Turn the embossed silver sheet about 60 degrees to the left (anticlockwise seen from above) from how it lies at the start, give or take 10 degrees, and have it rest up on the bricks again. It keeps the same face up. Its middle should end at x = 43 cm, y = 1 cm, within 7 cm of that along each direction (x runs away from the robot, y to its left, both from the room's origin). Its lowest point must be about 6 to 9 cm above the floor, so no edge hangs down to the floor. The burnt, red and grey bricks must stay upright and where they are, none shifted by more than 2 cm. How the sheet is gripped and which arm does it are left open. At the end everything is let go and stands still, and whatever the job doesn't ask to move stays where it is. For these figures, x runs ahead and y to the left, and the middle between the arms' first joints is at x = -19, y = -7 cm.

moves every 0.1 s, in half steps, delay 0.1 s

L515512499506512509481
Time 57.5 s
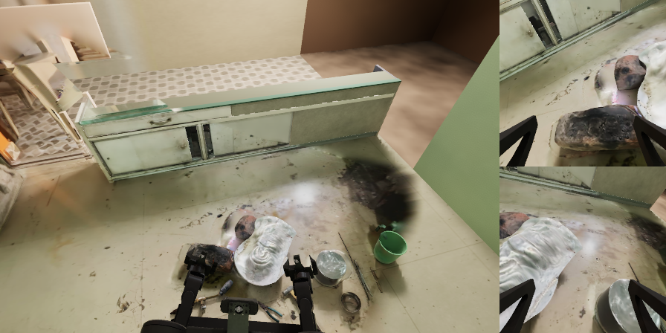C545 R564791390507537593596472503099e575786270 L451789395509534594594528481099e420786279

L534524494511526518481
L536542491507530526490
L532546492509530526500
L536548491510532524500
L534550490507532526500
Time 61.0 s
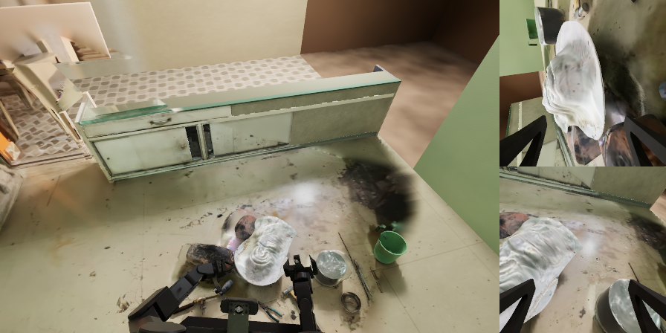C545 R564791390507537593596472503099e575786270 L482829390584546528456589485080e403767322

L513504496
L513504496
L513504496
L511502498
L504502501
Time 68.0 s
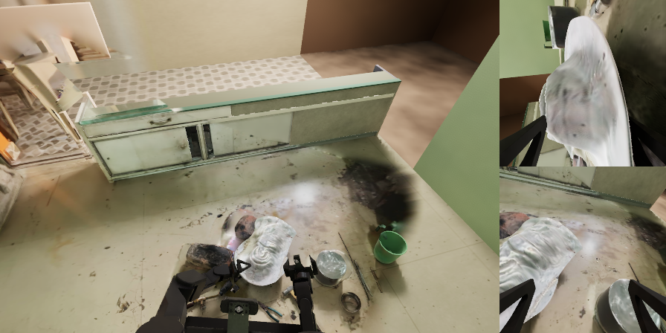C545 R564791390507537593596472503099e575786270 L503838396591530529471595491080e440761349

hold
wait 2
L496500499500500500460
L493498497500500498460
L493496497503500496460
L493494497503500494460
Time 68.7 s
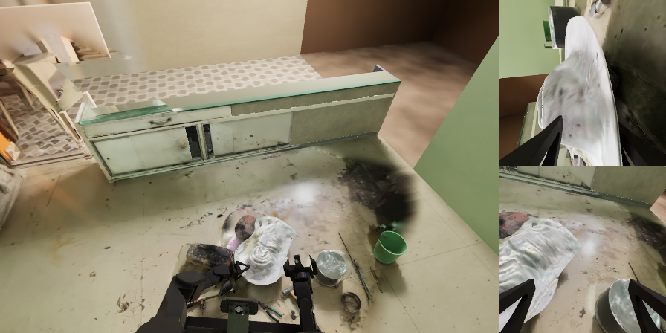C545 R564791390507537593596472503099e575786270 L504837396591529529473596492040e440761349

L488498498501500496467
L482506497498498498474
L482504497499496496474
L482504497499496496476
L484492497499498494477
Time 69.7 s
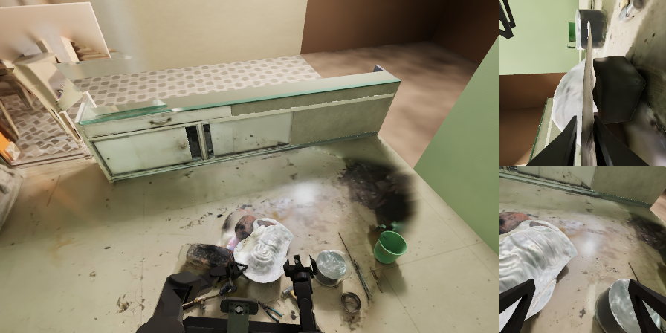C545 R564791390507537593596472503099e575786270 L501828394594513531488599495014e433760348

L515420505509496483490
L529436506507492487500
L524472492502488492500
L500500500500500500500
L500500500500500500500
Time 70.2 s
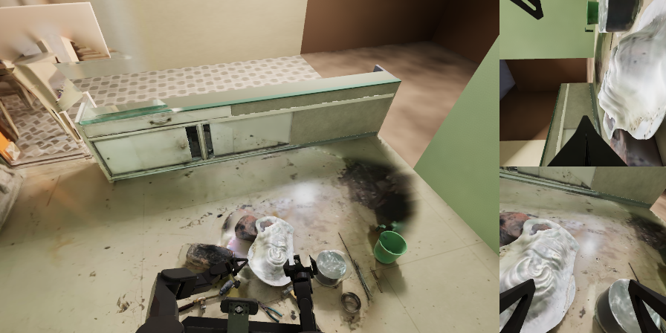C545 R564791390507537593596472503099e575786270 L503815397592503540497600500000e426755350

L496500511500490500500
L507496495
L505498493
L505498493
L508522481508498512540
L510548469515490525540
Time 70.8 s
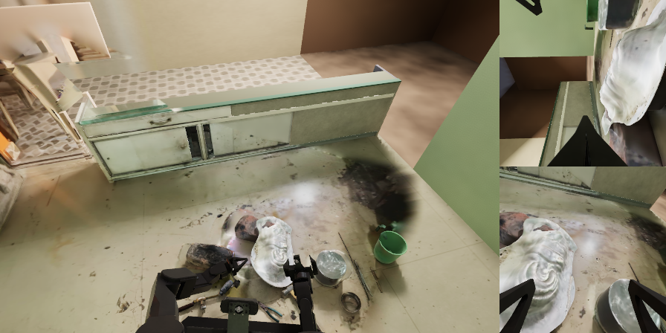C545 R564791390507537593596472503099e575786270 L502816399589504545495600501004e427755350

L511560463513492529540
L521554465510494524532
L530544471506494520518
L534544472503496517508e520518490
L529538475501498515500e515520487
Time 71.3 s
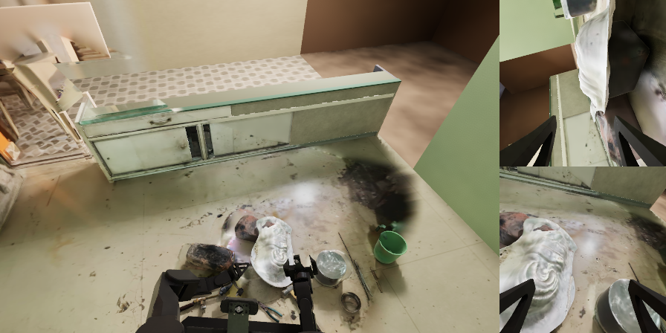C545 R564791390507537593596472503099e575786270 L503829395581519555471595510059e430757350

L525532487498492508500
L531520498497494506500
L536514505495494503500
L532512514494492501500
L528514522492492500500
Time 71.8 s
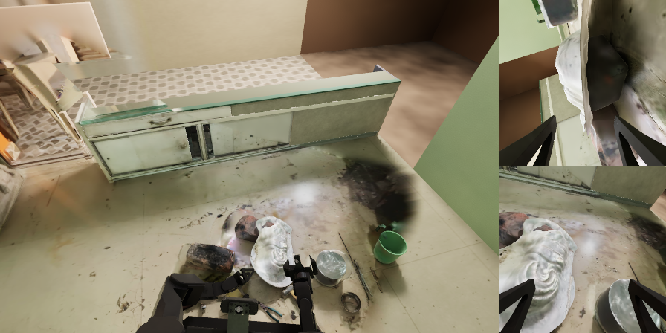C545 R564791390507537593596472503099e575786270 L509836392577527558464593505059e435760348

L530512524496494499500
L532510525
L528510522
L522508521
L516506521
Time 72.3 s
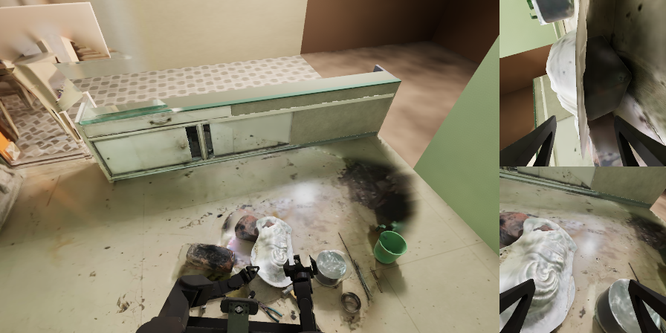C545 R564791390507537593596472503099e575786270 L515839396576529559463593502059e444763347

L509504514
L510502510
L511502508
L516502511
L520500510
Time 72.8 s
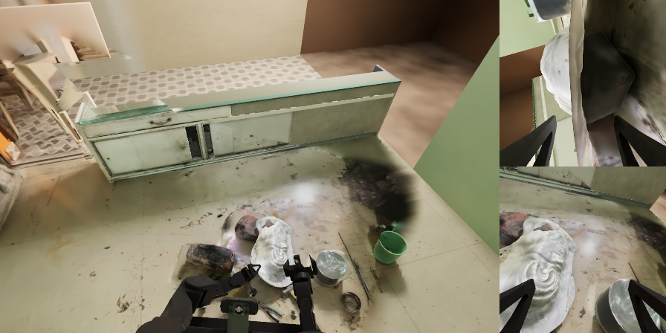C545 R564791390507537593596472503099e575786270 L517841399575529559463593502059e449764346

L518500510
L511500508
L503500505
hold
hold
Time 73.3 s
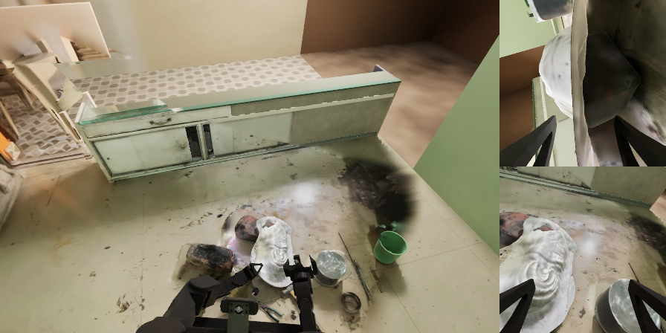C545 R564791390507537593596472503099e575786270 L519841401575529559463593502059e453765345

hold
hold
hold
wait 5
L506496501500500500460
L508494502500500500460
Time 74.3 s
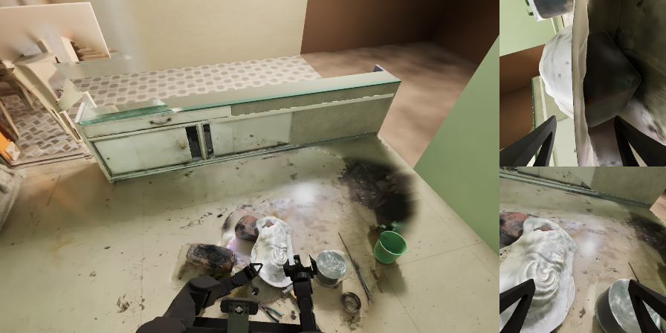C545 R564791390507537593596472503099e575786270 L519841401575529560463593502053e453765345

L506494503500502500460
L506492503500502498475
L502500502500502502488
L501500504500502502488
L501498504502502502488
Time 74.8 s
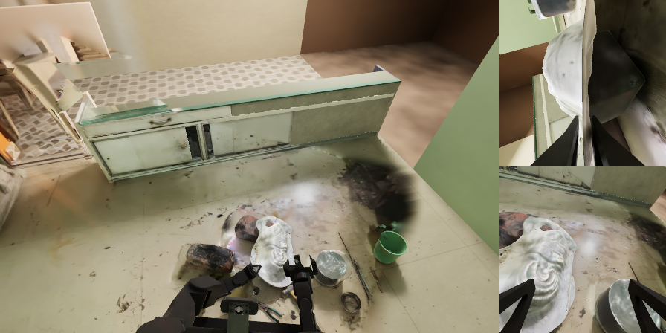C545 R564791390507537593596472503099e575786270 L519840401575528560465593501013e453765345

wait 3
L500500498500500500490
L500498498498500498490
L498492500497498493490
L496488501496498487490
L494480499495498483490
L487482504497494483490
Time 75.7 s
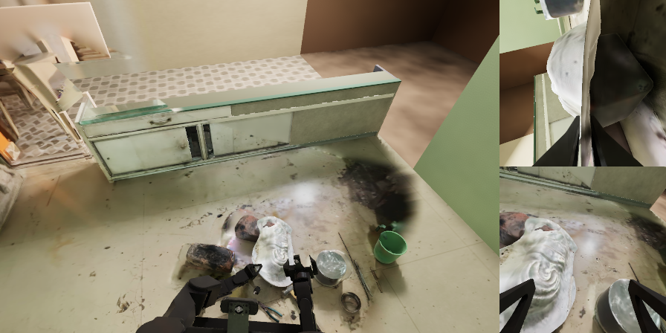C545 R564791390507537593596472503099e575786270 L521838401577525559469595500011e452765345

L485482501496494481491
L484476501498494479491
L480470508500494480491
L480466510502494478491
L481462515504492478491
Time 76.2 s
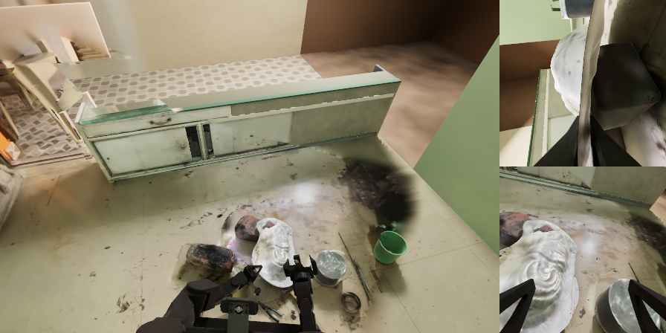C545 R564791390507537593596472503099e575786270 L521835398579517560482598495010e451767343

L482460517506492479491
L482460519508494481491
L482460521509494483491
L480466521509492485491
L480468519509494487491
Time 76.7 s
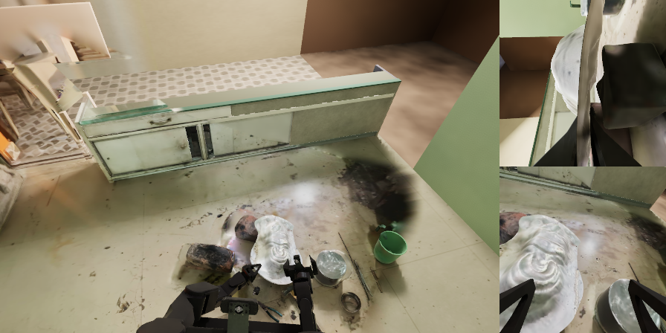C545 R564791390507537593596472503099e575786270 L519830398579506561495600497010e450768341

L485474515506494489491
L489472516508494491491
L491474517505494493491
L493476515505498495491
L495476513505500493491
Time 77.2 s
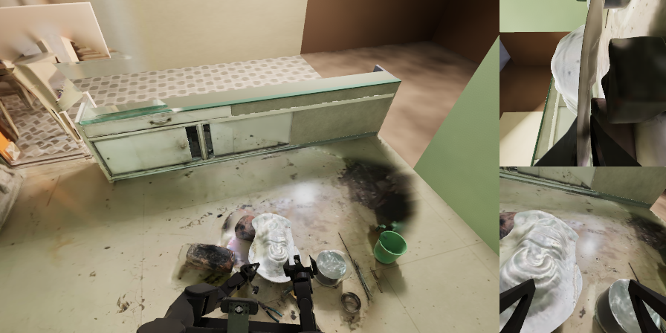C545 R564791390507537593596472503099e575786270 L518829399577503564498600498010e450769340

L493474515507498493491
L490476518505494493491
L493478517505496495491
L498482512
L498484510
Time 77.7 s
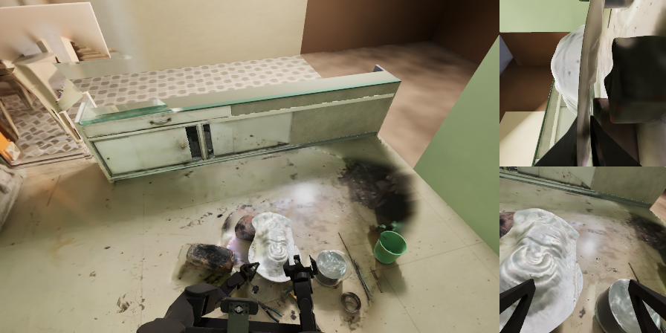C545 R564791390507537593596472503099e575786270 L517828399577501564499600500010e450769340

L498486510
L498488508
L499494506
hold
hold
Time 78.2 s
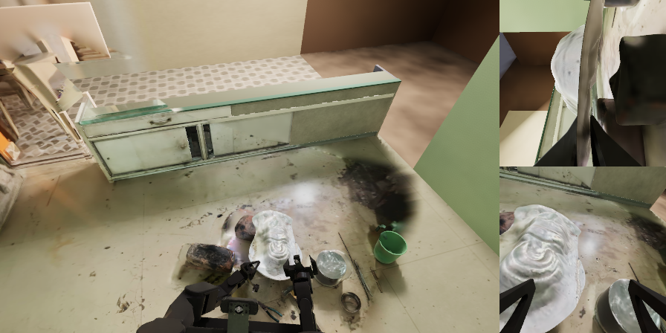C545 R564791390507537593596472503099e575786270 L518826400577499564501600501010e449769341

hold
L496502499
L494500501500496500491
L489498502500492500491
L488498500500492500491
L489498496500492502491
L489498496500490502491
L487496495500490502491
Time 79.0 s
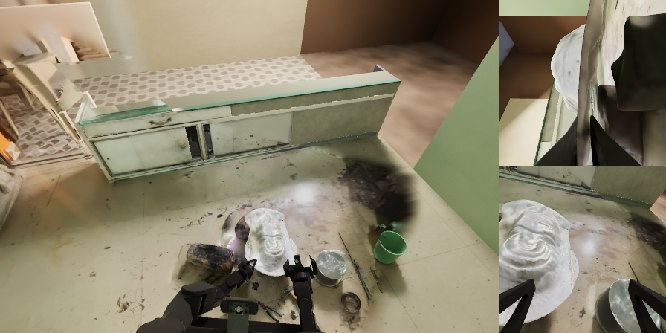C545 R564791390507537593596472503099e575786270 L513825403569498572502600501010e446768341

L487496495500488502491
L485494495500488502491
L483494495502486502491
L480494498502484502491
L480496498500484502491
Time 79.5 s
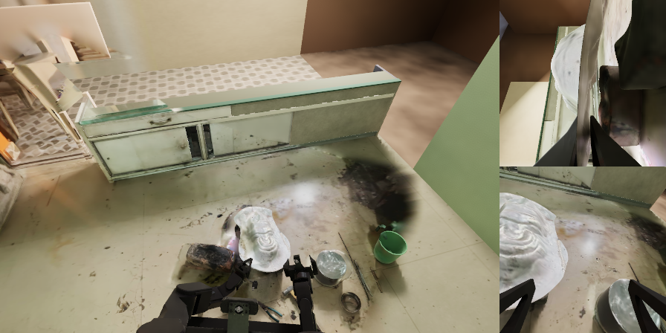C545 R564791390507537593596472503099e575786270 L507824404556499583501600501010e441768342

L480496498500486502491
L480496498500486502491
L480496500500484502491
L480494500500486502491
L484494501501488504491
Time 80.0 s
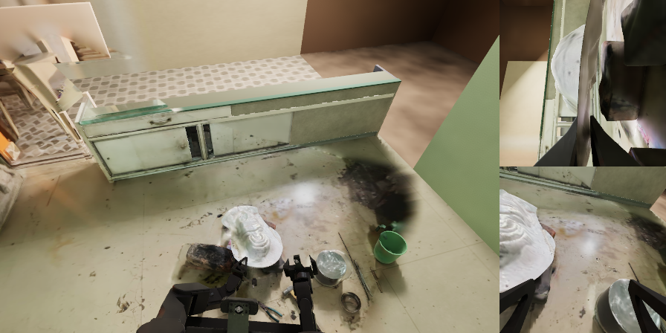C545 R564791390507537593596472503099e575786270 L500823404540500592501600500010e437767342

L483494503501488504491
L487498504500490502491
L487502504500492502491
L491510502495494505491
L492518500493496507491
